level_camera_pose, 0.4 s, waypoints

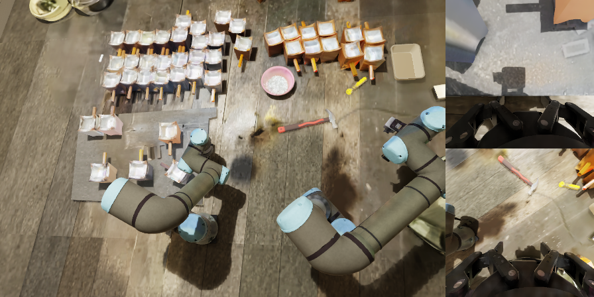R 503 1158 310, 0 100 0, 67 0 74, 88. L -281 1432 382, -5 100 0, 6 0 100, 87. Camera 1441, -14 95 28, 99 14 0
R626790328500600500567500574088 L430858345495600500506500600087

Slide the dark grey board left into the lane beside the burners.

L422858345494600501505500600088
